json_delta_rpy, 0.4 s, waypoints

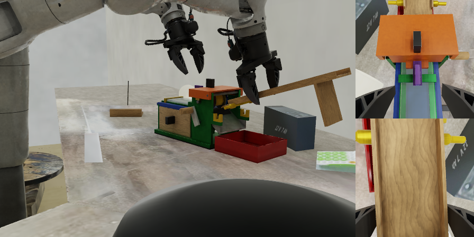R 620 -251 169, 30 2 -95, 90 33 29, 70. L 537 26 213, 15 -48 -86, -95 -30 0, 64. Camera 49 -1060 294, 37 91 -19, 93 -37 0

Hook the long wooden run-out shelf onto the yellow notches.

{"right": {"position": {"x": 0.6, "y": 19.4, "z": -26.7}, "rotation": {"roll": 7.8, "pitch": 8.1, "yaw": -0.6}, "grip": 0.63}, "left": {"position": {"x": 0.0, "y": 0.1, "z": -0.2}, "grip": 0.72}}
